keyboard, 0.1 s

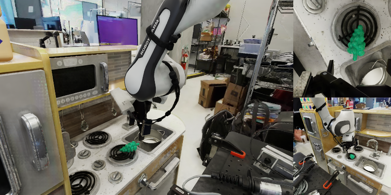R -26 375 580, -13 99 10, -48 -16 87, 84. Camera 559, 2 36 93, 100 -5 0

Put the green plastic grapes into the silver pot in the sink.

> f3 e1
